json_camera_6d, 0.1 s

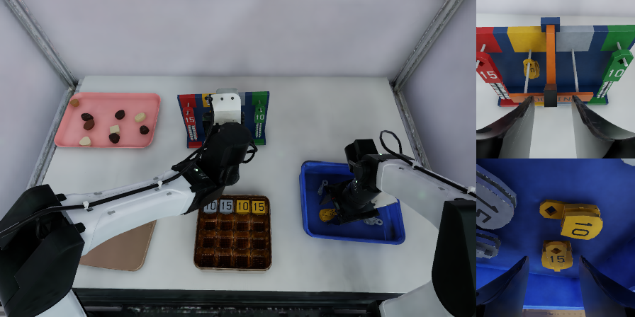R 244 143 738, 0 48 88, 24 85 -47, 46. L -32 -83 676, -4 -74 67, 100 -4 1, 37. Camera 737, 0 -49 -87
{"right": {"position": [0.244, 0.143, 0.738], "rotation": [0.971, -0.212, 0.112, 0.239, 0.850, -0.470], "gripper": 0.046}, "left": {"position": [-0.032, -0.083, 0.676], "rotation": [-0.017, -0.670, -0.742, 0.999, -0.037, 0.011], "gripper": 0.037}}

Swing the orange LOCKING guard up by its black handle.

{"right": {"position": [0.242, 0.148, 0.743], "rotation": [0.967, -0.225, 0.121, 0.256, 0.844, -0.471], "gripper": 0.045}, "left": {"position": [-0.033, -0.090, 0.678], "rotation": [-0.014, -0.665, -0.747, 0.999, -0.039, 0.016], "gripper": 0.036}}
